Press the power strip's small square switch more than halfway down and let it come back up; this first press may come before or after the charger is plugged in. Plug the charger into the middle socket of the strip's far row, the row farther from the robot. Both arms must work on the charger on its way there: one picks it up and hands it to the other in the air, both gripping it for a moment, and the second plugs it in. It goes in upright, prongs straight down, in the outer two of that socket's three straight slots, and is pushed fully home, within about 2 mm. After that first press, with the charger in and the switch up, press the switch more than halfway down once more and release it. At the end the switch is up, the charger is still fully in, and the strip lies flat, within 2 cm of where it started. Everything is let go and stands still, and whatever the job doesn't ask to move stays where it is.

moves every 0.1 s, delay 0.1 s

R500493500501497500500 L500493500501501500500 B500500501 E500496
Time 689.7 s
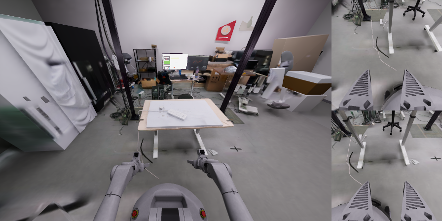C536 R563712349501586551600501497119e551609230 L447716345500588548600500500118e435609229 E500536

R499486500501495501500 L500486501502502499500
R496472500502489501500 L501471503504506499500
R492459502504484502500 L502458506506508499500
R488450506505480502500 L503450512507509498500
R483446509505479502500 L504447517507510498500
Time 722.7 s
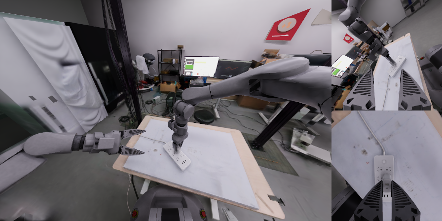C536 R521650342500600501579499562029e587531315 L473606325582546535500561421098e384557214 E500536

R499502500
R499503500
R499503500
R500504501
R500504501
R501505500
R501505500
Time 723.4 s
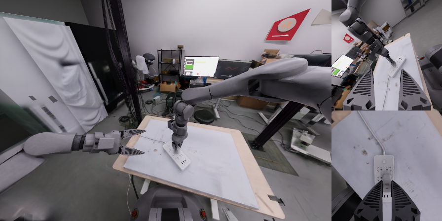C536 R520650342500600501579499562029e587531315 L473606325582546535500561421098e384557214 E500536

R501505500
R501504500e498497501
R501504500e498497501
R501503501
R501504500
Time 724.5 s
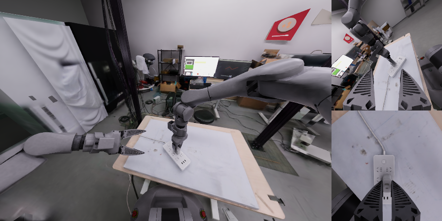C536 R520653342500600501579499562029e586531316 L473606325582546535500561421098e384557214 E500536

R501504500
R501504500
R500500500
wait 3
R500501500500500500523
R500501500500500500523
R500501499500500500521
hold
hold
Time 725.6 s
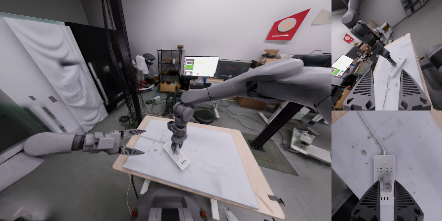C536 R520653342500600501579499562050e586531316 L473606325582546535500561421098e384557214 E500536

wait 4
R497500505
R493499509
R485500514
R479501517
R478503517498499500460
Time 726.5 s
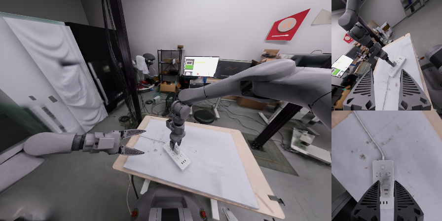C536 R517653348500600502579499561050e581532317 L473606325582546535500561421098e384557214 E500536

R478505515498499500460
R481507512499499500469
R483509508499499500493
R488510505
R492509502
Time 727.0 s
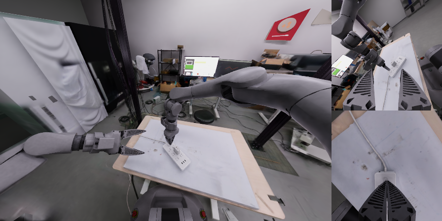C536 R508655355500600500579500561000e568537318 L473606325582546535500561421098e384557214 E500536

R495507499
R497505498
R499505498
R499505498
R499505498
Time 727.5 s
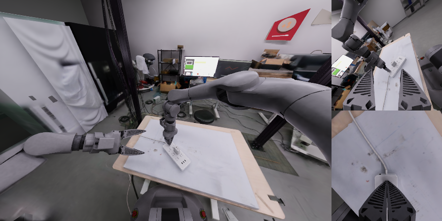C536 R506658356500600500579500562000e565539318 L473606325582546535500561421098e384557214 E500536

R499504498
R499502499
R499501499
R499502499
R499502499
R499501499
hold
R499501499
R499501499
R499499499
R499496499
R499495499
R499494499
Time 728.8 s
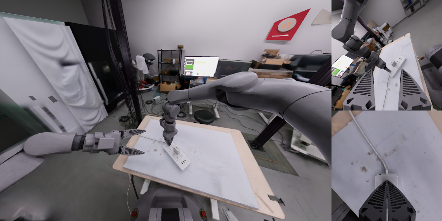C536 R506659356500600500578500562000e565540318 L473606325582546535500561421098e384557214 E500536

R499495499
R499497499
R499500499
R499502499
R499504499
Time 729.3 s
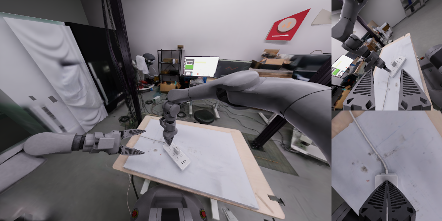C536 R506658356500600500579500562000e565539318 L473606325582546535500561421098e384557214 E500536

R499505499
R499504499
R499503499
R500502499
hold
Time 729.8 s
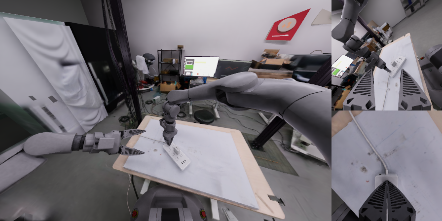C536 R506659356500600500579500562000e566539318 L473606325582546535500561421098e384557214 E500536

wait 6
R500489498
R501476497
R505464494500500500540
R509460491500500500540
R512464487501500500540
R514470485501500500540
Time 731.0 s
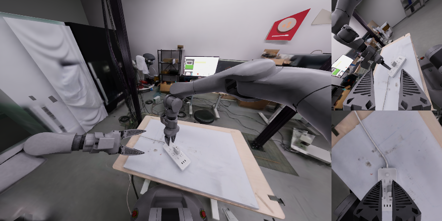C536 R509646351501600499578500562040e572531319 L473606325582546535500561421098e384557214 E500536

R515475485500500500540
R514477486500500500538
R510483491501500500523
R506487496501501501509
R502493498
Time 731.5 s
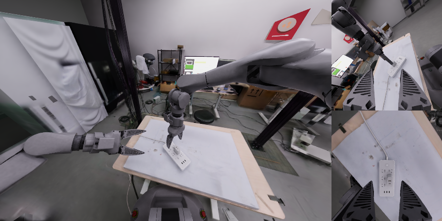C536 R515636344501600500578499563098e582521317 L473606325582546535500561421098e384557214 E500536

R501497500e500494500
hold
R498499501
hold
hold
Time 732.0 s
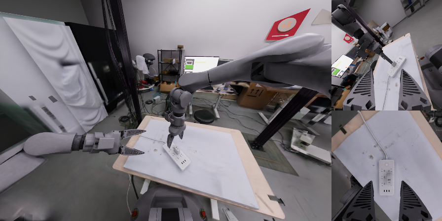C536 R516634344500600500578500562099e583519316 L473606325582546535500561421098e384557214 E500536

hold
hold
hold
hold
hold
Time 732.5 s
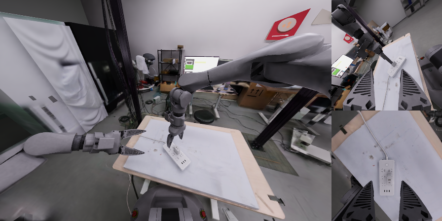C536 R515634344500600500578500562099e583519316 L473606325582546535500561421098e384557214 E500536

hold
hold
hold
hold
hold
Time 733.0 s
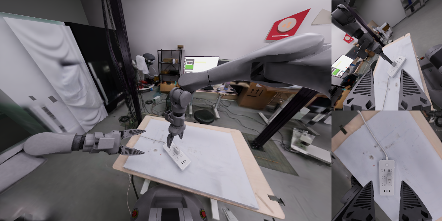C536 R515634344500600500579500562099e583519316 L473606325582546535500561421098e384557214 E500536

done
